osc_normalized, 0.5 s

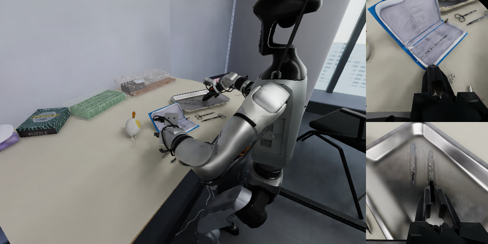R 351 -304 17, 68 20 -70, 27 -96 -2, 8. L 303 84 12, 38 -70 -60, -88 -48 0, 0. Camera -26 552 442, 44 -73 -53, -86 -52 0

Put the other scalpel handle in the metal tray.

[-0.001, -0.006, 0.001, 0.000, 0.000, 0.000, 0.48, -0.001, 0.005, 0.000, 0.000, 0.000, 0.000, 1.00]
